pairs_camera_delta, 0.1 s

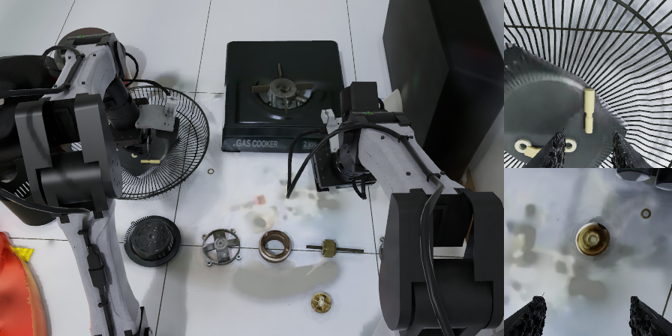R 155 21 831, -8 28 96, 99 -11 12, 57. L -219 -42 887, 17 55 82, -2 83 -56, 32. Camera 779, 0 -56 -83

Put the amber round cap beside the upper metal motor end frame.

R: position x=-2 y=-14 z=+11 rotation rx=+1.8 ry=+2.1 rz=+0.3 grip=-1 | L: position x=+0 y=+0 z=+0 grip=-1
